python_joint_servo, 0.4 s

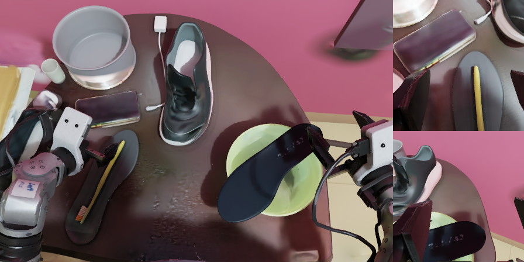R joints -12 -29 -38 -39 24 67 40, 307 -230 213, 89 33 -30, 35 -94 -1, 79. L joints -22 46 6 -21 -27 72 -24, 327 196 97, 65 -31 -69, -43 -90 0, 78. Camera 102 0 729, 35 0 -94, 0 -100 0
right.servo_j([-0.202, -0.509, -0.669, -0.682, 0.417, 1.178, 0.700])
right.gripper.move(0.079)
left.servo_j([-0.386, 0.802, 0.110, -0.358, -0.466, 1.262, -0.426])
left.gripper.move(0.078)

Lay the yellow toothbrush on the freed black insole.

right.gripper.move(0.080)
left.servo_j([-0.383, 0.803, 0.118, -0.359, -0.469, 1.261, -0.427])
left.gripper.move(0.080)
